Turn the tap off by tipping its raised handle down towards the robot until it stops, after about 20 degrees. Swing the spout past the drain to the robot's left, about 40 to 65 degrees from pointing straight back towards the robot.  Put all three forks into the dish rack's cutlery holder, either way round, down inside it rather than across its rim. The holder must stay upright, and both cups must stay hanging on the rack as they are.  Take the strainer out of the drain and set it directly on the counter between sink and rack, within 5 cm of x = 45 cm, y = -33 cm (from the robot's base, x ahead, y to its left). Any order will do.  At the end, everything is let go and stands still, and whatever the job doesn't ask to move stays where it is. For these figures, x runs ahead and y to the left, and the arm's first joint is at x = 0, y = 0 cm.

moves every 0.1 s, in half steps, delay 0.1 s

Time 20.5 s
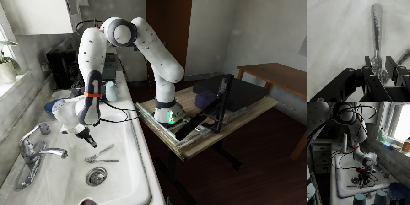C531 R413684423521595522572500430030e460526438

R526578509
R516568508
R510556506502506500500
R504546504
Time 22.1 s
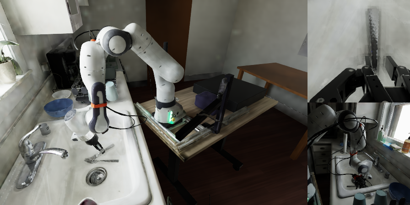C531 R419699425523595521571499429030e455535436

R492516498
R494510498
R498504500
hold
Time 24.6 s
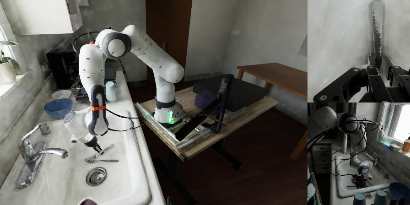C531 R418700425522595522571500429019e455535435

R502362502
R504332504
R508316504
R514356504
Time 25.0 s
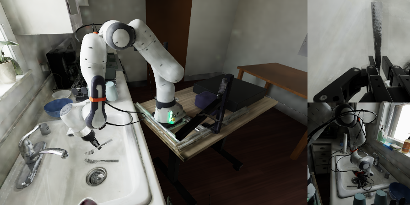C531 R415684425520595522570502429019e461525438

R518360503
R522404503498498494490
R520436503498498494490
R518460501496498494490
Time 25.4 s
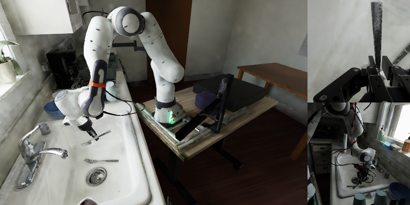C531 R416669425520595523570503428019e469515442

R516476502496498494490
R512480502496498494490
R510480500496498494490
R506480498
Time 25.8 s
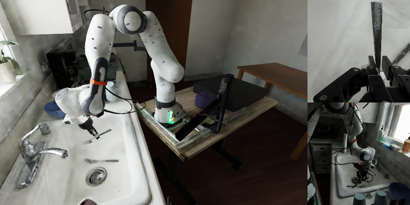C531 R417668425521595523570502429019e471514443

R504482498
R502488500
R502496502
hold
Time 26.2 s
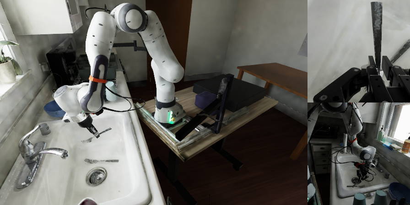C531 R418666425522595521571500429019e472513444

R502504500
R500504498
R498504498
R498504498
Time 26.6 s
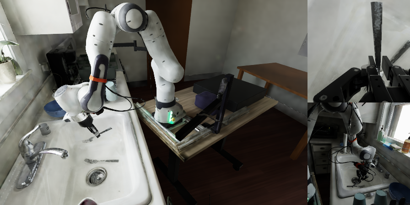C531 R418666425523595522571499429019e473512444

R496504498
R496504498
R496504498
R496504498
R496504498
R496504498
R496504498
R496504498
R496504498
R496504498
R492460502506508508490
R486418504510514516490
R482372511515518524490
R486336516519520529490
R489318530521524531490
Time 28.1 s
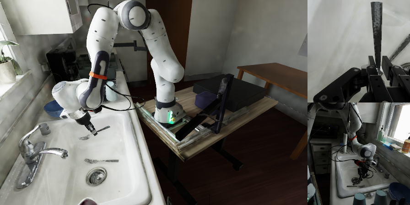C531 R414655424517596524564508424019e478508446

R505362532517518524490
R507368544517518526490
R504376564521520527490
R494368582523524531490
